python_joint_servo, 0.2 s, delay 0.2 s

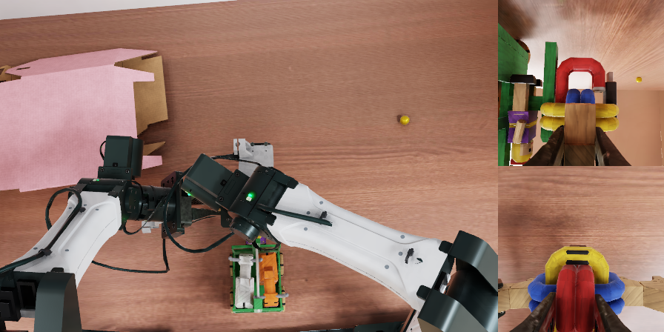R joints 53 98 75 -55 16 55, 243 8 134, 32 -3 -95, -5 -100 1, 24. L joints -7 89 42 -30 56 -104, 243 77 108, 1 -84 -54, 100 1 1, 16. Camera 38 20 909, 33 -1 -94, -7 -100 -1
right.servo_j([0.929, 1.716, 1.302, -0.969, 0.285, 0.968])
right.gripper.move(0.024)
left.servo_j([-0.125, 1.558, 0.727, -0.522, 0.985, -1.811])
left.gripper.move(0.016)

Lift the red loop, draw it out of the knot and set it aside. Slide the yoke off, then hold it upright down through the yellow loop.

right.servo_j([0.929, 1.677, 1.401, -1.056, 0.283, 0.969])
right.gripper.move(0.022)
left.servo_j([-0.125, 1.563, 0.727, -0.522, 0.989, -1.810])
left.gripper.move(0.015)
